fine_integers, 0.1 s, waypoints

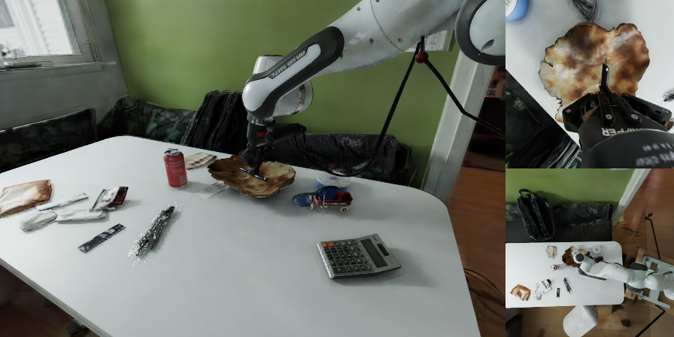R 807 97 64, 15 7 -99, -7 100 6, 9. Camera 244 567 427, 70 -57 -43, -65 -76 -3
80711,9663,6436,-921,29885,937,920

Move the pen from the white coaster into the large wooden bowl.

81500,9629,3948,-597,30034,263,20
